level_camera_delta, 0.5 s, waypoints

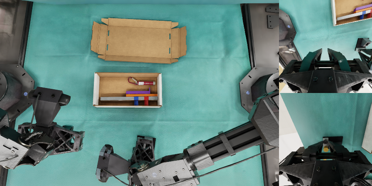R 10 651 -95, -10 99 2, 17 0 99, 19. L -206 560 -2, 2 99 17, 99 0 -15, 21. Camera 684, 2 98 20, 100 -2 0

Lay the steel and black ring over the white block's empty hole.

R502501499501500499511 L500500500500499500499
